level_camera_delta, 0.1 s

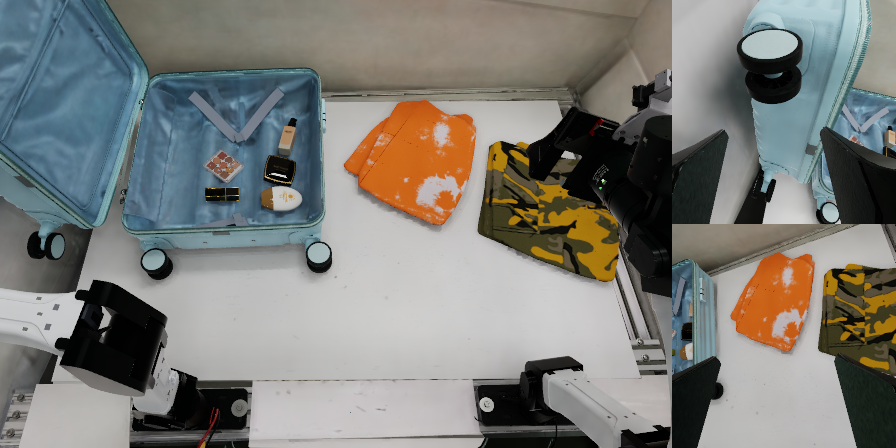R 311 554 440, -4 35 94, 94 32 -8, 95. L -582 505 379, -19 -3 98, 97 -17 19, 78. Camera 955, -1 86 51, 100 1 0

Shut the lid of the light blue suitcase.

R500500500500500500500 L496492519500501498501
